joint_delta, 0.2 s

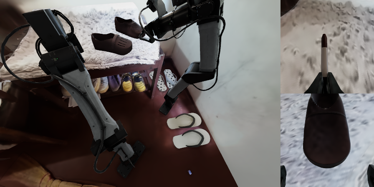R joints 4 80 142 -95 0 0, 242 -216 502, 83 5 -56, 6 -100 0, 98. L joints -20 106 141 -54 0 0, 457 65 501, 89 -33 -31, -34 -94 1, 7. Camera -21 189 750, 30 -42 -86, -79 -61 1

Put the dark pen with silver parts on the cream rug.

R500500500500500500501 L499508486496495500497
